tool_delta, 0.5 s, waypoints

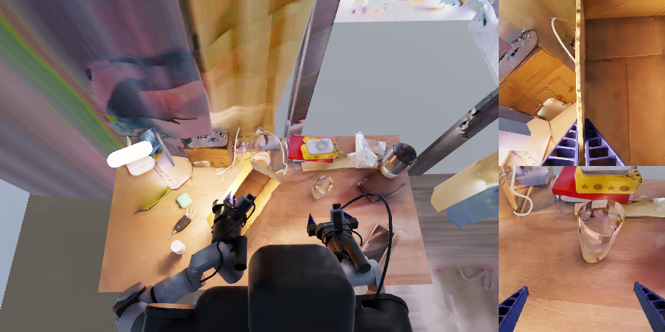R 250 1114 285, -14 57 81, 99 1 16, 103. L -79 1064 342, 5 46 89, 77 55 -33, 7. Camera 1239, -1 92 39, 100 2 0

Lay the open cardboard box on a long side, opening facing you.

L553536531503536562493
